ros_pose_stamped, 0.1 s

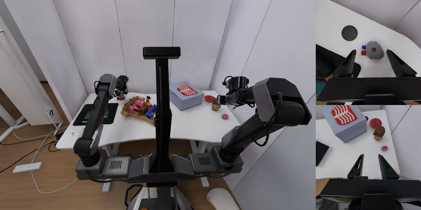R 249 -366 221, 76 -9 -65, -12 -99 -1, 41. L 603 322 47, 61 32 -73, 47 -88 0, 84. Camera -367 25 673, 79 -2 -61, -3 -100 0
right_pose: {position: {x: 0.2489, y: -0.3662, z: 0.2208}, orientation: {x: 0.905, y: -0.056, z: 0.420, w: 0.021}}
right_gripper: {position: 0.0406}
left_pose: {position: {x: 0.6029, y: 0.3224, z: 0.0470}, orientation: {x: -0.902, y: -0.223, z: -0.357, w: 0.089}}
left_gripper: {position: 0.0839}

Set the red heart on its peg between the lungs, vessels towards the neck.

right_pose: {position: {x: 0.2488, y: -0.3661, z: 0.2210}, orientation: {x: 0.905, y: -0.056, z: 0.420, w: 0.021}}
right_gripper: {position: 0.0395}
left_pose: {position: {x: 0.6031, y: 0.3211, z: 0.0416}, orientation: {x: -0.902, y: -0.223, z: -0.360, w: 0.085}}
left_gripper: {position: 0.0851}
